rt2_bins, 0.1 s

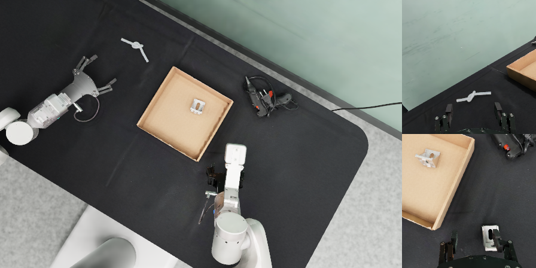R 516 -191 73, 44 21 -87, 41 -91 -1, 58. L 577 232 82, 94 -30 -13, -33 -88 -35, 70. Camera 512 -116 889, 6 4 -100, 51 -86 0

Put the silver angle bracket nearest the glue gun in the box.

0 125 123 128 128 128 128 39 128 128 128 128 128 128 0
